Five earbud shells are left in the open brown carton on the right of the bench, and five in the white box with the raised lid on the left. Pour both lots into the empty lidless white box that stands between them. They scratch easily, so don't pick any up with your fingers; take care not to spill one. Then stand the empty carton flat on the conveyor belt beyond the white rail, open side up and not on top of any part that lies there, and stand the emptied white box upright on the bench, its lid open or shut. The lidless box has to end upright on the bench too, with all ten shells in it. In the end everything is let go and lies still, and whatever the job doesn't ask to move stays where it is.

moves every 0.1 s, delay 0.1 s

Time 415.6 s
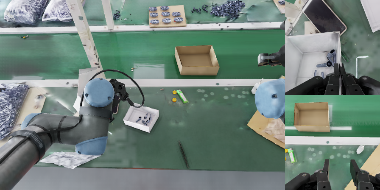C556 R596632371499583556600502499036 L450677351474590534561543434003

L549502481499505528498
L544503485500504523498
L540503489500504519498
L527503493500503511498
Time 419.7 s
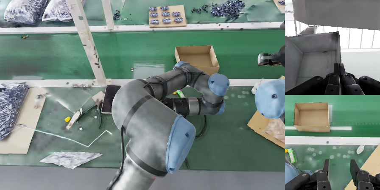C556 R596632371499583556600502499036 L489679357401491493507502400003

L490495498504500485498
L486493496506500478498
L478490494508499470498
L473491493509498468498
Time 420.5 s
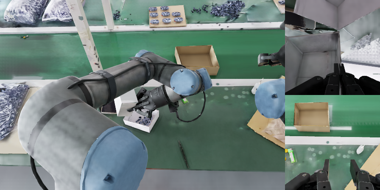C556 R596632371499583556600502499036 L474676353416554492517512402003

L460499492511494468498
L460495493512493468498
L459494495513492468498
L459495497514492469498
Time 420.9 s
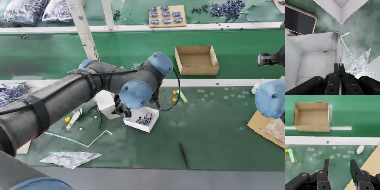C556 R596632371499583556600502499036 L459676351446584496531515406003

L458499501515492470498
L458501504515491470498
L459509509516490471498
L460514514517489472498
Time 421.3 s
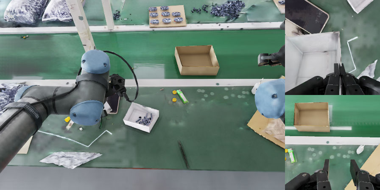C556 R596632371499583556600502499036 L443676351483598509548516414003

L461522521518489473498
L462524525518489474498
L464527532518490476498
L466527536518489477498
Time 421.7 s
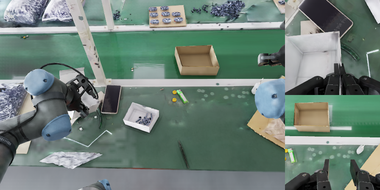C556 R596632371499583556600502499036 L429683360515594531565514426003

L468527543518489479498
L470525546518489481498
L476524542514491486498
L480524536511493489498
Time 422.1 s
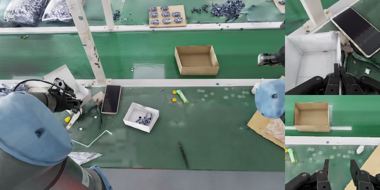C556 R596632371499583556600502499036 L417693376532578554578510438003

L487521525505496495498
L490519518502497498498
L497512508
L499509503
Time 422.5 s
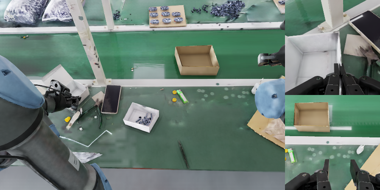C556 R596632371499583556600502499036 L413701385534572561582508444003

L500503500
L500502500
hold
hold
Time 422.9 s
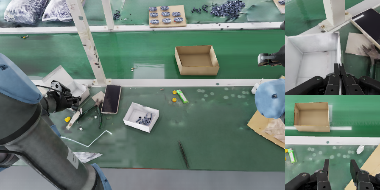C556 R596632371499583556600502499036 L412702385534572561582508444003

L501500500500500500534
L500500500500500500534
L500500500500500500534
L500499499500500500521
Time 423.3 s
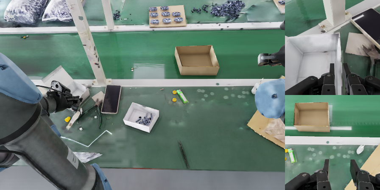C556 R596632371499583556600502499036 L412702386534572561582508444021

L499494496500500500509
L497488494
L492472485
L489460479
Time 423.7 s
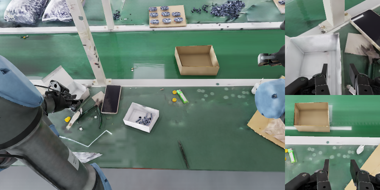C556 R596632371499583556600502499036 L412699384534572560582508444037

L486451474
L486452474
L489464481
L492475488
